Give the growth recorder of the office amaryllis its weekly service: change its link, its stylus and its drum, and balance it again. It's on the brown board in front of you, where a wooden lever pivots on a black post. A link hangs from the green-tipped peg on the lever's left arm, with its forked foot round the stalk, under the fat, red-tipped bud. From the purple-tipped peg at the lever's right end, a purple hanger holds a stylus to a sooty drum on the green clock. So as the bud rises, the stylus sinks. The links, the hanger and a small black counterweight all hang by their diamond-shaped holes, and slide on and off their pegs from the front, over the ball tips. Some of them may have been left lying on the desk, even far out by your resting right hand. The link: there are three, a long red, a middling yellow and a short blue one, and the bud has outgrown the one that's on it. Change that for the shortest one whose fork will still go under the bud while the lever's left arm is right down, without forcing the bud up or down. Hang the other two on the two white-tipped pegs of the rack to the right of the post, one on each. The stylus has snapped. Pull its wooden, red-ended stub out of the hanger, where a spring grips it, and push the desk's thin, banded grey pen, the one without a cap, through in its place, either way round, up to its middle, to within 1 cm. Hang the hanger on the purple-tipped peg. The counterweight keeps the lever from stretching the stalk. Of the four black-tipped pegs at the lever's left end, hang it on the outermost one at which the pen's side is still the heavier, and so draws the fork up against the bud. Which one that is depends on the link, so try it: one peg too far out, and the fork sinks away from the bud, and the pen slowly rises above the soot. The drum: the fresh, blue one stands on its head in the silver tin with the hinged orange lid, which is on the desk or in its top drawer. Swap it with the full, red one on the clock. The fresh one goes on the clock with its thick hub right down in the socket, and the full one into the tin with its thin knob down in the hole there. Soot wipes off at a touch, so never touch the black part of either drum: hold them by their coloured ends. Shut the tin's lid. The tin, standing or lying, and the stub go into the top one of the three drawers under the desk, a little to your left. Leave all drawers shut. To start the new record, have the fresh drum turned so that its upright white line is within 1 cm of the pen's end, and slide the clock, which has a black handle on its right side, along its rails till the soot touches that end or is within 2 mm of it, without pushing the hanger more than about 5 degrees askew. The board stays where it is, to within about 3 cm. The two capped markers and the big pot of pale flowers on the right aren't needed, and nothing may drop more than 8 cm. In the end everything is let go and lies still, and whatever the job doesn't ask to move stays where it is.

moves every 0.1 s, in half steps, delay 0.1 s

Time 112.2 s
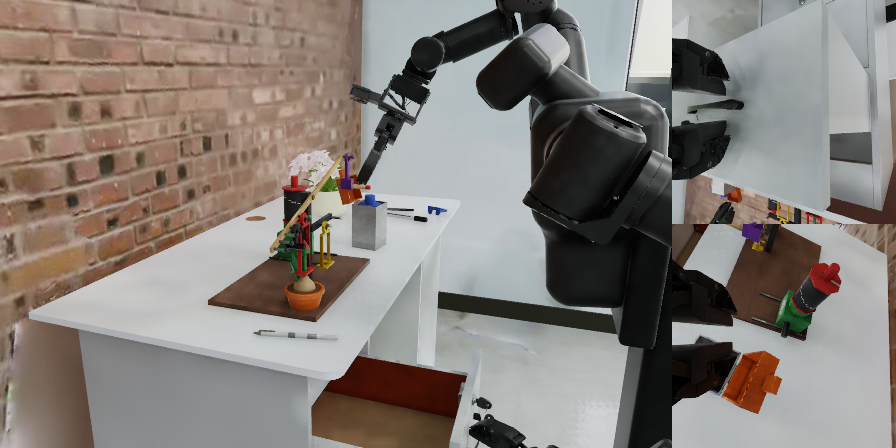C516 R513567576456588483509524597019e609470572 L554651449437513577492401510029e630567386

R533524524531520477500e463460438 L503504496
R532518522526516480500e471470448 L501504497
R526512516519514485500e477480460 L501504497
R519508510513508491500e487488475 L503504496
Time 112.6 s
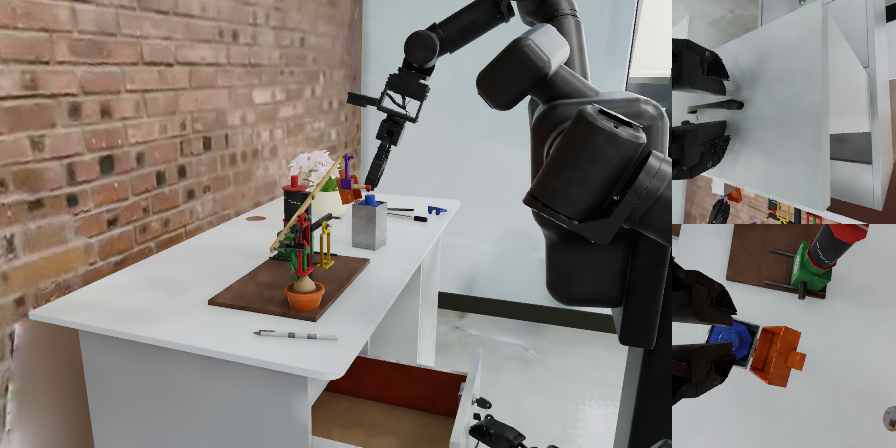C516 R519570581468595505524503597019e603463561 L554651449437513577492401510029e630567386

R509504504504502495500e495496491 L504504498
L502504499
L501504497
L503504496
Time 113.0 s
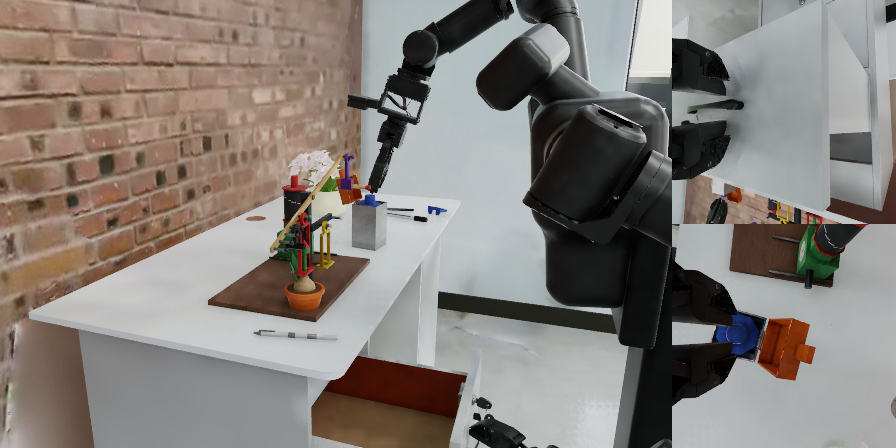C516 R520571581470595507525500597019e602462559 L554651449437513577492401510029e630567386

L503504496
L501504497
L502504499
L504504498
L503504496
L501504497
L501504497
L503504496
L503504496
L502504499
R497506499500500500520 L502504499
R496510500500500500520 L503504496
R496512502500500500515 L503504496
R496510502501500502507 L501504497
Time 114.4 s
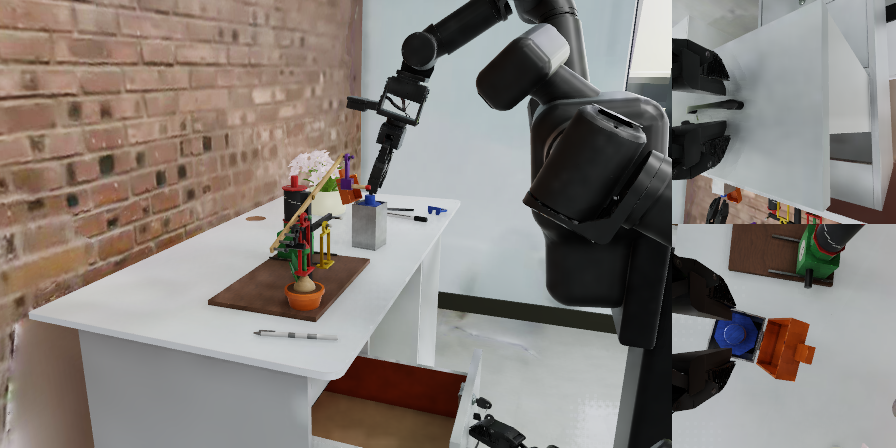C516 R520572581470595507525501597036e601462560 L554651449437513577492401510029e630567386

R496510502 L501504497
R500510500 L503504496
R498510501 L504504498
R498508501 L502504499
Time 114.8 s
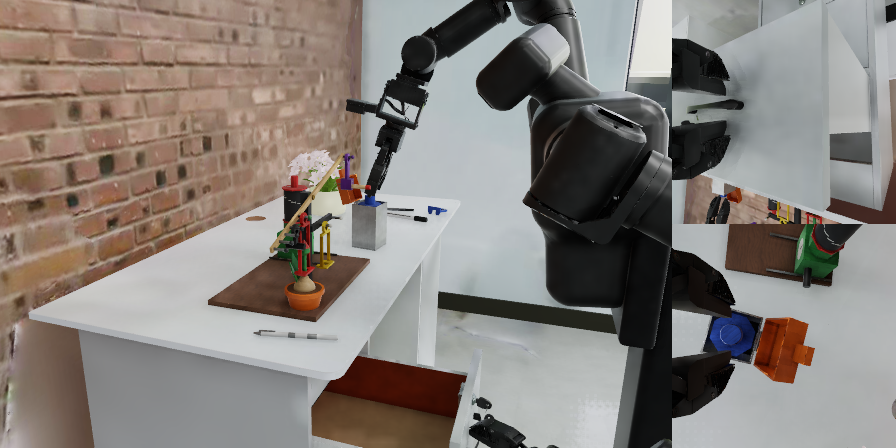C516 R519574581470595507525501597039e600463561 L554651449437513577492401510029e630567386

R498508501 L501504497
R498508501 L503504496
R498510501 L503504496
R498510501 L501504497
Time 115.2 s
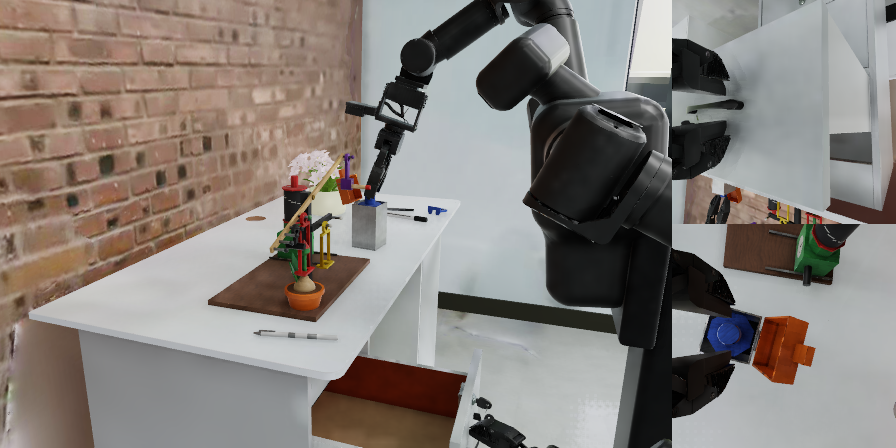C516 R519575582470595508525500597039e599463561 L554651449437513577492401510029e630567386

R497510499 L502504499
R497510499 L504504498
R497508499 L503504496
R500504500500500500461 L501504497
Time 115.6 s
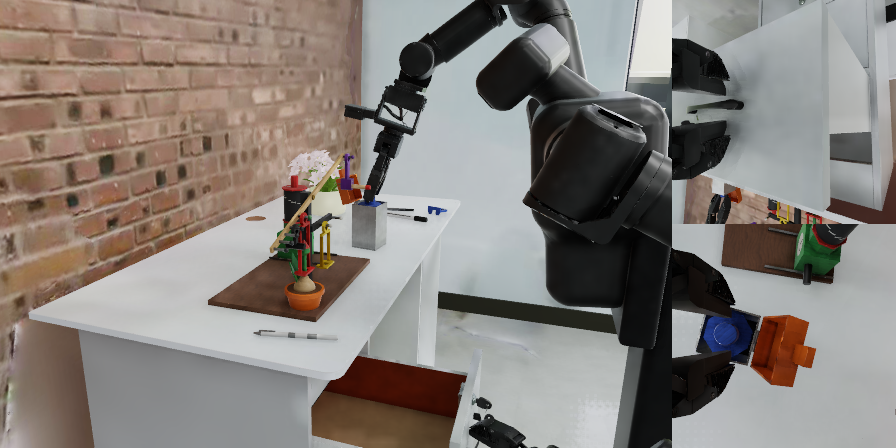C516 R518577582470595508526501597039e598464562 L554651449437513577492401510029e630567386

R500502500500500500461 L501504497
R498500501502500499471 L503504496
R498500501502500499475 L503504496
R500500500500498500475 L502504499
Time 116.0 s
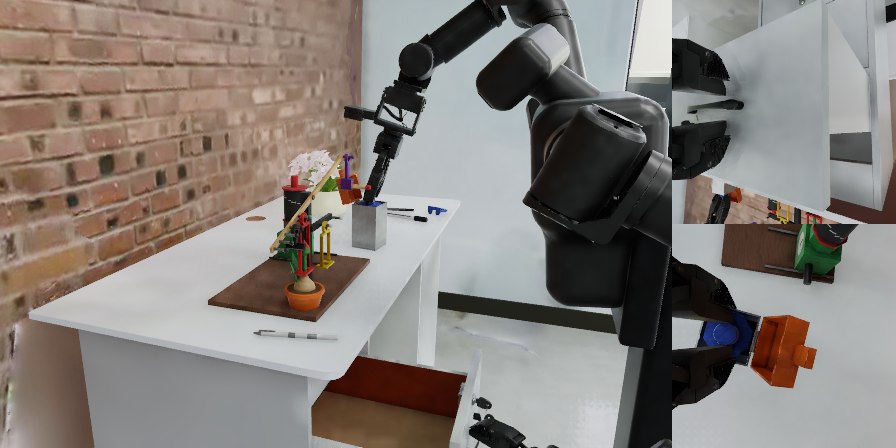C516 R518577582470595508526500597026e598464562 L554651449437513577492401510029e630567386

R500502500500500500475 L502504499
R500500500 L503504496
L503504496
L501504497
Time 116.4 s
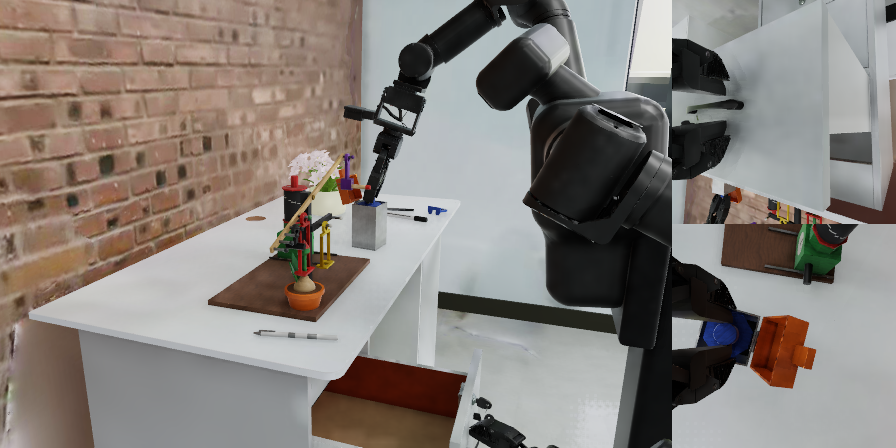C516 R518577582470595508526500597026e598464561 L554651449437513577492401510029e630567386

L501504497
L503504496
L504504498
L502504499
L501504497
L503504496
L503504496
L501504497
L502504499
L504504498
R500488500 L503504496
R500476500 L501504497
R496468502 L501504497
R496472502 L503504496
R496470502 L503504496
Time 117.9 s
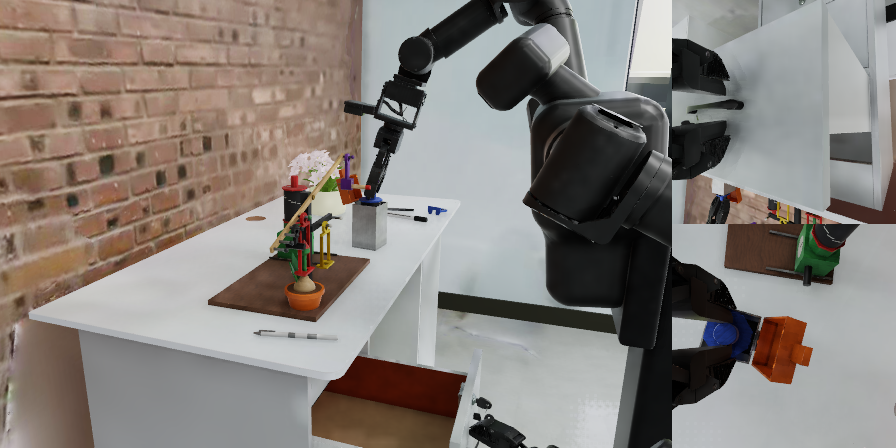C516 R518573582471595508526500597026e599463560 L554651449437513577492401510029e630567386

R496468500 L502504499
R494466501 L502504499
R496466500 L503504496
R496466502 L503504496
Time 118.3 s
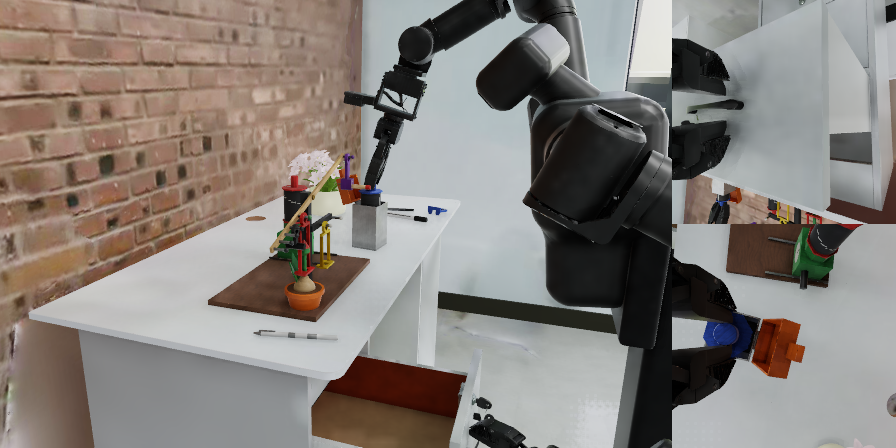C516 R518567582471595508526500597026e600461558 L554651449437513577492401510029e630567386

R496466502 L501504497
R496472502 L501504497
R496472500 L503504496
R497470499 L504504498
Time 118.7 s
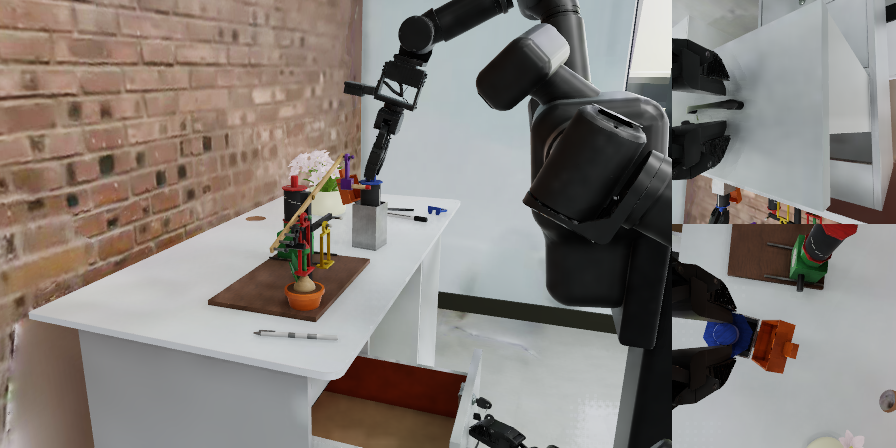C516 R518562582471595508526500597026e602460556 L554651449437513577492401510029e630567386

R496466500e512498501 L502504499
R496466502e511500503 L501504497
R496466502 L503504496
R496466500 L503504496
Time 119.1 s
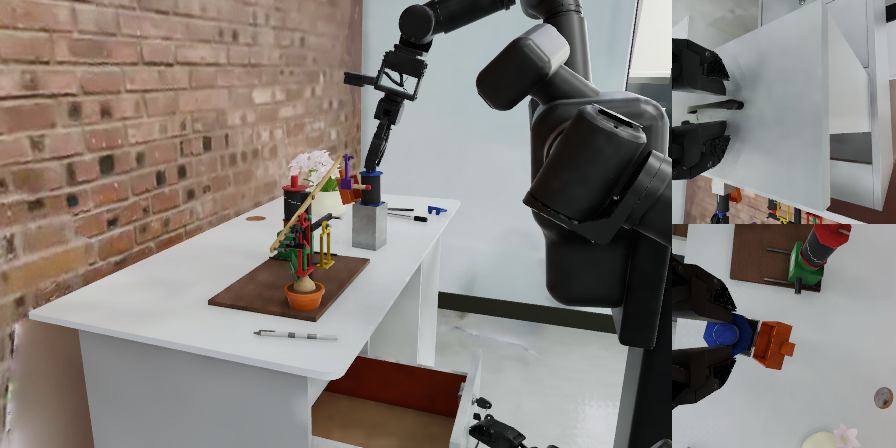C516 R518556582471595508526500597026e603460556 L554651449437513577492401510029e630567386

R496472500 L501504497
R496472500 L502504499
R498470501 L504504498
R496466502 L503504496
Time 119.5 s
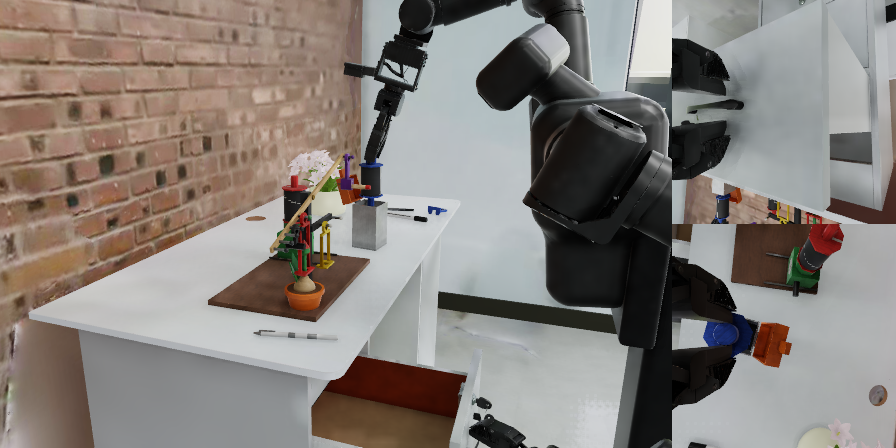C516 R518551581471595508526500597026e603459555 L554651449437513577492401510029e630567386

R496470502 L501504497
R496482502e506502508 L501504497
R498492501e506504511 L503504496
L503504496
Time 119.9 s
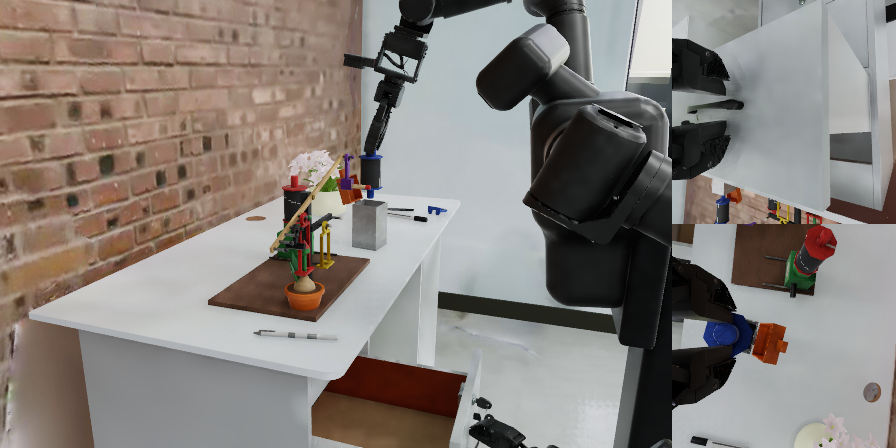C516 R518548582470595508526500597026e604459554 L554651449437513577492401510029e630567385

L502504499
L502504499
L503504496
L503504496
L501504497
L501504497
L503504496
L504504498
L502504499
L501504497
L512502485e502492495
L531498464e507480487
L536500457e508476485
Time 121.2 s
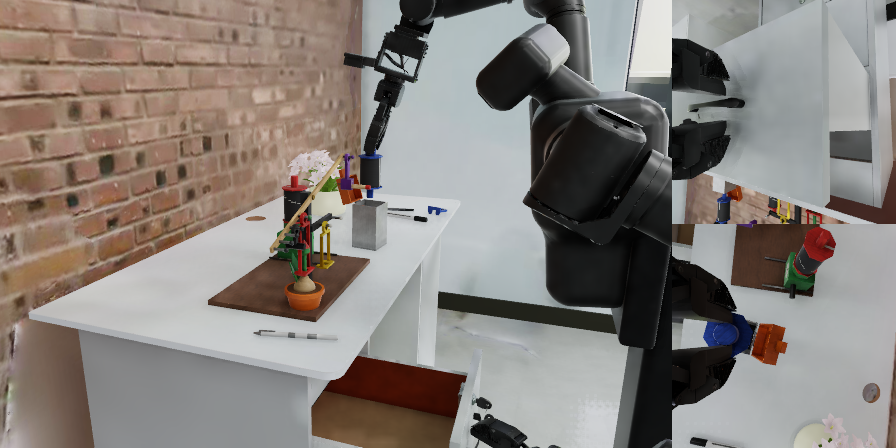C516 R518547582470595508526500597026e604459555 L556650447437512577492401509029e631566385

L524506472e504484491
L508506489
L502504495
L502504495
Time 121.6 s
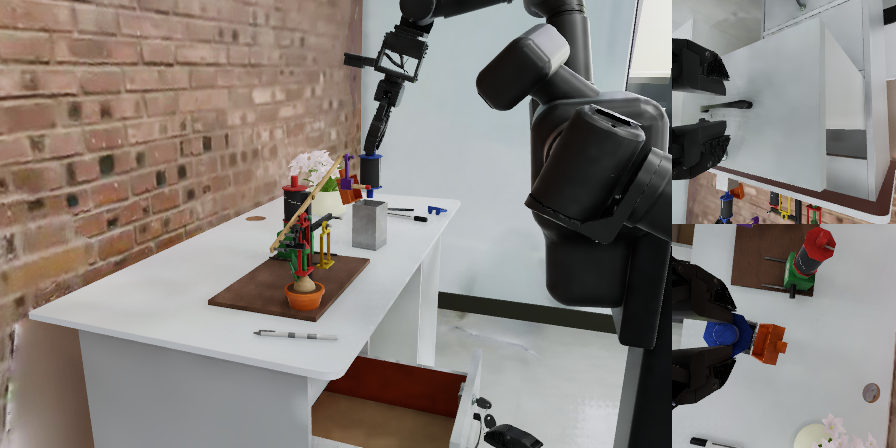C516 R518547582470595508526500597026e604459555 L559650443437513577492401510029e631564384

L502504495
L502504495
L502504495
L503504496
L501504497
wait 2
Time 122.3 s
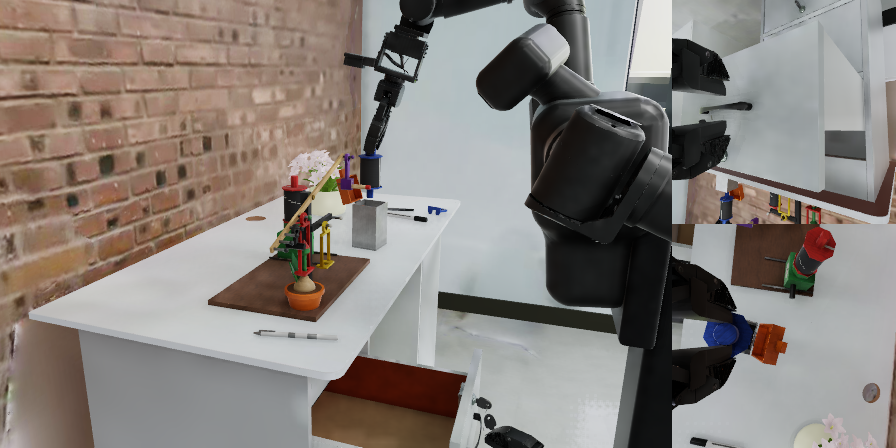C516 R518547582470595508526500597026e604459555 L559651443437514577491401510029e631564382

hold
L498502492497502499500e497498495
L491506469491508500500e488494477
L480508439485514501500e473490453
L465508410480520501500e458486432
L448504392474526502500e442480418
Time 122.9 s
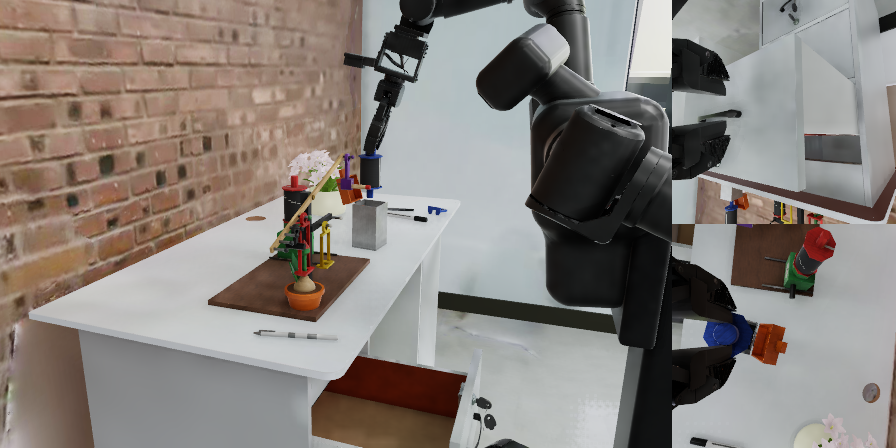C516 R518547582470595508526500597026e604459555 L556653432445521580492402520029e625561374

L426492383469532505500e425474408
L405476385467536506500e408466406
L385460395466540509500e392460409
L373444415465542511500e382456419
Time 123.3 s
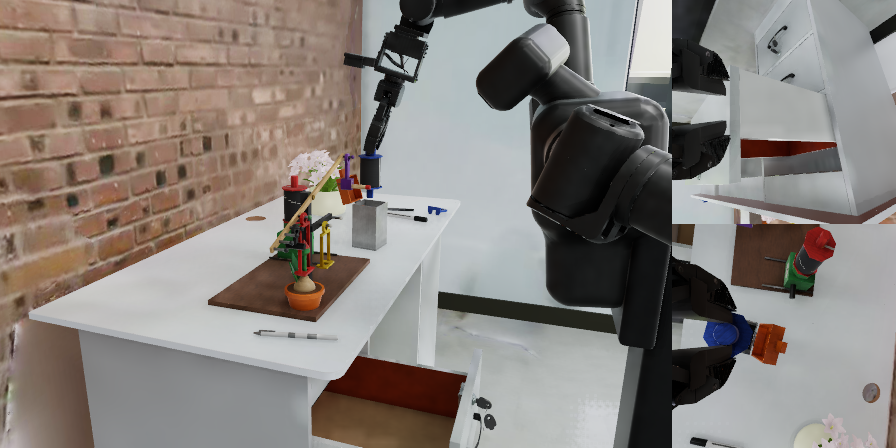C516 R518547582470595508526500597026e604459555 L538649408465540585503410543029e607555356

L364430442467542515500e375450432
L364420471468544517500e369448446
L371416499470544516500e366448463
L383414522474542516500e372450478
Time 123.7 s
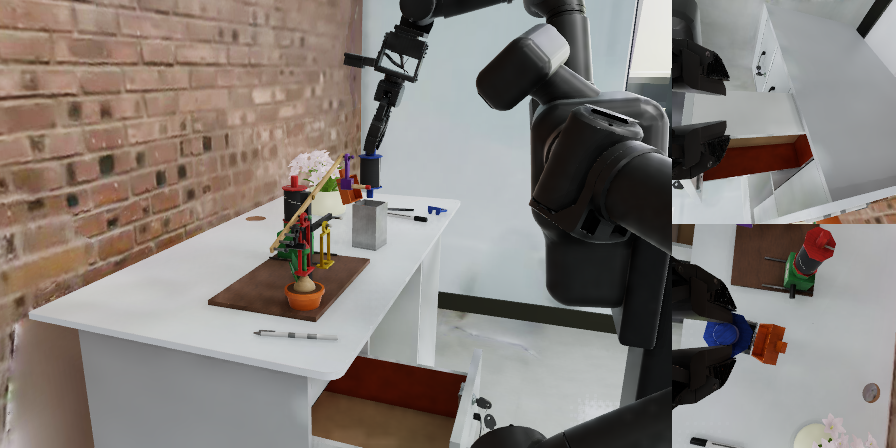C516 R518547582470595508526500597026e604459555 L510634400486557581527424559029e582545345

L401416540478540514500e383456491
L422426549481534512500e399462500
L440438549486528512500e418468506
L460454541491522509500e439476509
